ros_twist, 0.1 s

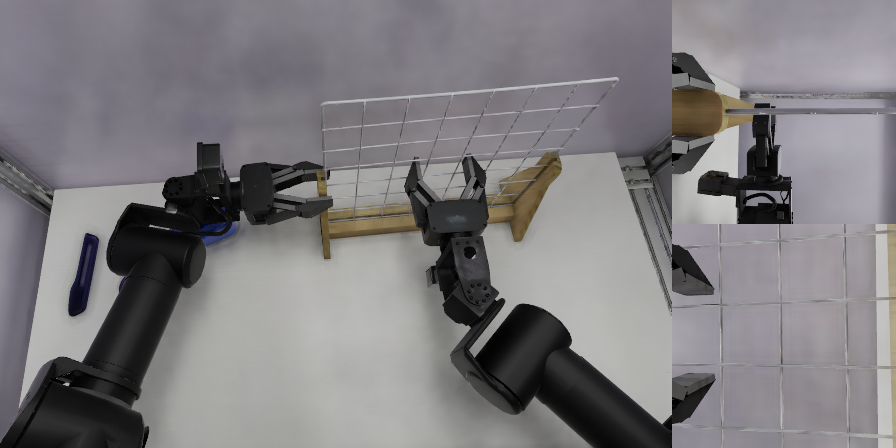R 487 -161 197, 100 -4 -1, 4 100 1, 70. L 481 17 165, -1 -100 1, -100 1 0, 40. Camera 161 35 816, 37 -4 -93, -12 -99 0

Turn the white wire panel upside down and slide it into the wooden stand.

right_twist: {linear: {x: -0.003, y: 0.006, z: 0.000}, angular: {x: -0.01, y: 0.03, z: 0.03}}
right_gripper: {position: 0.029}
left_twist: {linear: {x: 0.001, y: -0.005, z: 0.001}, angular: {x: 0.00, y: 0.00, z: 0.00}}
left_gripper: {position: 0.000}
